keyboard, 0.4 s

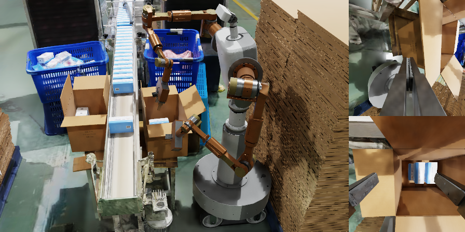R -100 1084 1711, -27 96 -4, -17 -1 99, 84. L -12 1178 1483, -23 74 63, 3 -64 77, 0. Camera 1490, 0 56 83, 100 0 0

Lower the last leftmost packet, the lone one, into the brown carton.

R> a57 r55 s70 e1 j7
